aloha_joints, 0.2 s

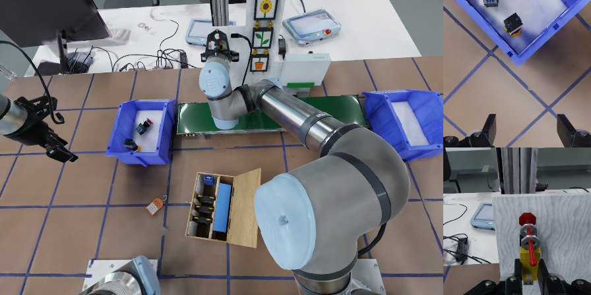R joints 113 -46 75 -180 -113 12, 824 1 269, 88 -4 -47, -5 -100 0, 19. L joints -60 -82 -109 -78 90 77, 436 472 270, 0 0 -100, -71 -71 0, 68. Camera 183 -26 814, 41 5 -91, -1 -100 -6
[-1.042, -1.432, -1.900, -1.367, 1.565, 1.337, 0.77, 1.971, -0.806, 1.306, -3.134, -1.971, 0.205, 0.22]

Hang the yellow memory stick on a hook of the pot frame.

[-1.042, -1.432, -1.900, -1.367, 1.565, 1.337, 0.77, 1.985, -0.847, 1.369, -3.156, -1.985, 0.211, 0.09]
